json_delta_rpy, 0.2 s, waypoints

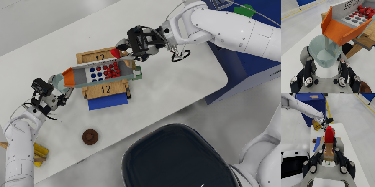R 481 -80 453, 26 89 -36, 96 -25 9, 26. L 579 136 187, 41 -88 -26, -91 -42 1, 74. Camera 195 26 1299, 17 -11 -98, -52 -85 0

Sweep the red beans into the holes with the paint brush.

{"right": {"position": {"x": 8.0, "y": 5.7, "z": -5.9}, "rotation": {"roll": 1.5, "pitch": 1.9, "yaw": -1.5}, "grip": 0.00}, "left": {"position": {"x": 0.4, "y": 0.2, "z": 0.5}, "rotation": {"roll": 0.0, "pitch": -0.1, "yaw": 0.0}, "grip": 0.30}}
